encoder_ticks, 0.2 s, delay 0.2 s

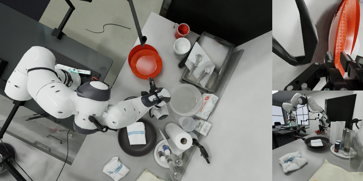R joints -5 66 20 -89 27 120 -52, 494 287 74, -51 60 -61, -40 46 79, 22. Camera 454 127 1080, -2 3 -100, 89 46 0
1996,2802,2281,1038,2358,3417,1455,22

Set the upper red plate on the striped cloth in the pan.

2005,2809,2280,1038,2357,3428,1454,22
